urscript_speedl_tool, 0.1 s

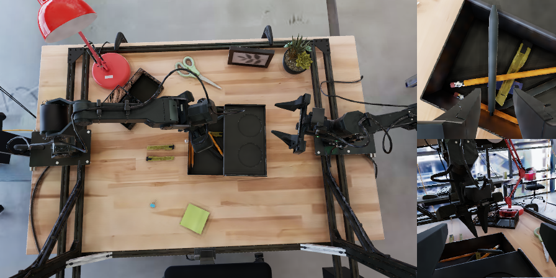R 201 767 196, -98 -4 20, 20 11 97, 80. L -24 872 206, 34 93 15, 39 0 -92, 26. Camera 970, 0 98 17, 100 0 0

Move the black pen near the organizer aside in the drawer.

speedl(in_tool([0.000, 0.000, 0.000, 0.00, 0.00, 0.00]), a=5) # right
rq_move(0) # right
speedl(in_tool([-0.013, -0.001, -0.007, 0.02, -0.02, 0.03]), a=5) # left
rq_move(172) # left
